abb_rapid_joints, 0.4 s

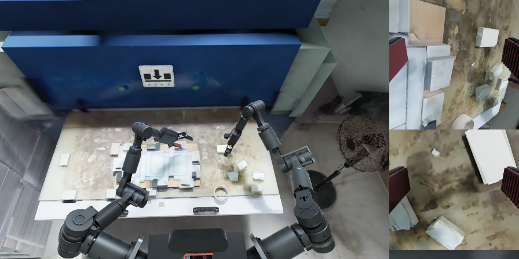R joints -41 64 84 -72 54 112 -35, 540 -208 93, -7 17 -98, 92 -37 -13, 86. L joints 27 106 -106 -70 -25 94 -46, 579 35 122, 16 -66 -73, 14 -72 68, 86. Camera -101 17 1352, 53 -2 -85, -3 -100 1
T_ROB_R: MoveAbsJ [-40.6,64.0,84.1,-72.0,53.8,112.4,-34.7], vmax, fine, tool0;
T_ROB_R: g_MoveTo 85.6;
T_ROB_L: MoveAbsJ [26.8,105.6,-106.3,-70.4,-24.8,94.4,-46.2], vmax, fine, tool0;
T_ROB_L: g_MoveTo 85.6;

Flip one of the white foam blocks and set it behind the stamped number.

T_ROB_R: MoveAbsJ [-29.6,65.8,68.2,-57.4,56.2,101.3,-53.2], vmax, fine, tool0;
